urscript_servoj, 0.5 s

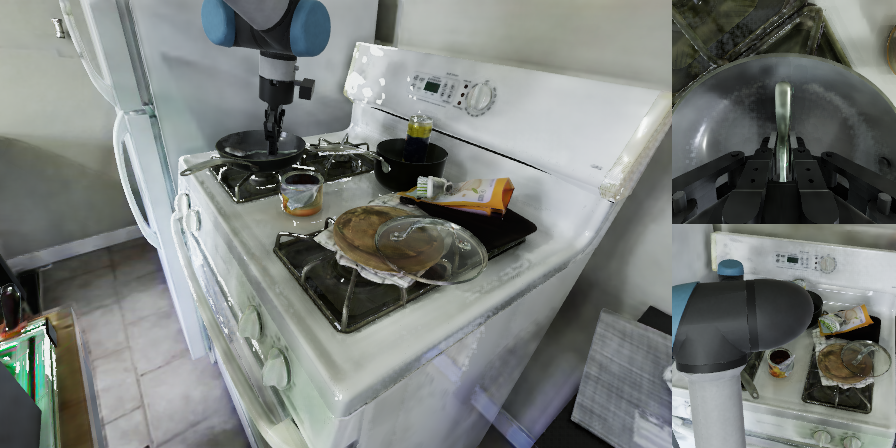R joints -161 -57 90 -119 -85 54, 560 354 74, -9 7 -99, -58 -82 0, 9. Camera 256 -346 350, 49 68 -54, 83 -55 5
servoj([-2.8174, -1.0034, 1.5662, -2.0703, -1.4758, 0.9339])
rq_move(229)

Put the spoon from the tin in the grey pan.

servoj([-2.8182, -0.9946, 1.5668, -2.0715, -1.4788, 0.9333])
rq_move(184)
